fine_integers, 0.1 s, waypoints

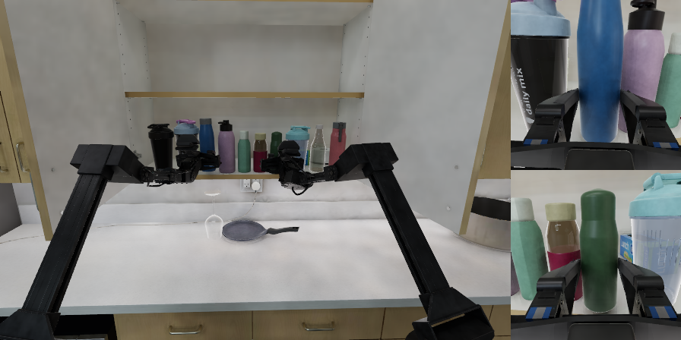R 718 -139 420, 97 6 23, 6 -100 -1, 47. L 720 124 430, 96 -21 17, -22 -98 2, 51. Camera -286 13 627, 96 -7 -25, -7 -100 0
71811,-13853,41964,-19103,-534,-24254,4703,72023,12439,43032,19061,-1910,22589,5136

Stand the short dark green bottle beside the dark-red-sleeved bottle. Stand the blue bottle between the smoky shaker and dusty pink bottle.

73771,-14492,41964,-19088,-443,-24438,2722,73519,12334,43032,19046,-1858,22691,3400
